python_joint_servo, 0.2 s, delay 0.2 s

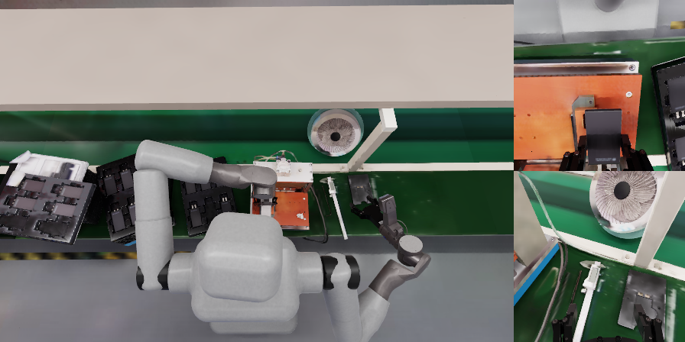R joints -41 16 61 -118 10 24 71, 263 -438 153, 76 32 -57, 38 -93 -1, 70. L joints -110 4 111 -106 -15 3 -66, 254 -58 159, 0 1 -100, 1 100 1, 41. Camera -7 -34 1206, 36 1 -93, 0 -100 -1
right.servo_j([-0.718, 0.274, 1.058, -2.066, 0.172, 0.419, 1.243])
right.gripper.move(0.070)
left.servo_j([-1.911, 0.069, 1.944, -1.852, -0.270, 0.055, -1.157])
left.gripper.move(0.041)

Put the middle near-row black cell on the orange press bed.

left.servo_j([-1.902, -0.113, 1.923, -1.666, -0.328, 0.046, -1.169])
left.gripper.move(0.031)
